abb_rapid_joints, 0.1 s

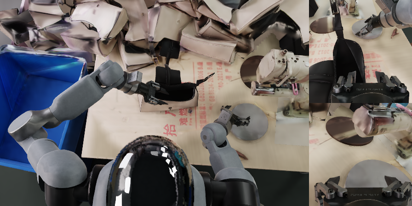R joints -87 62 14 115 47 -29 70, 383 -406 44, 55 -59 -59, -56 -78 27, 97. L joints 34 -47 20 -105 -20 33 55, 381 -47 156, -3 -77 -64, -100 4 0, 45. Camera -2 1 1238, 32 0 -95, 6 -100 2
T_ROB_R: MoveAbsJ [-86.6,62.3,14.4,115.4,46.7,-28.7,70.4], vmax, fine, tool0;
T_ROB_R: g_MoveTo 96.9;
T_ROB_L: MoveAbsJ [33.8,-47.1,19.6,-105.0,-20.0,33.1,55.3], vmax, fine, tool0;
T_ROB_L: g_MoveTo 45.3;

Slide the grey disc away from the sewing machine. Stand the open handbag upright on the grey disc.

T_ROB_R: MoveAbsJ [-85.6,60.8,16.0,110.8,47.1,-26.3,67.1], vmax, fine, tool0;
T_ROB_R: g_MoveTo 96.7;
T_ROB_L: MoveAbsJ [36.0,-49.4,21.2,-102.4,-18.2,31.1,52.3], vmax, fine, tool0;
T_ROB_L: g_MoveTo 35.5;
